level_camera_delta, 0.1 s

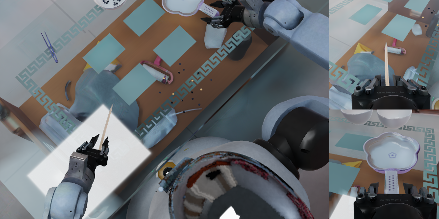R 139 1207 552, -60 71 37, 52 0 85, 55. L -191 1208 141, 16 76 62, 97 0 -25, 27. Camera 1219, 0 98 19, 100 0 0

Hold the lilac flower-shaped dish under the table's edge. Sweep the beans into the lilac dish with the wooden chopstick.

R499500501500500500499 L499500499500500501499
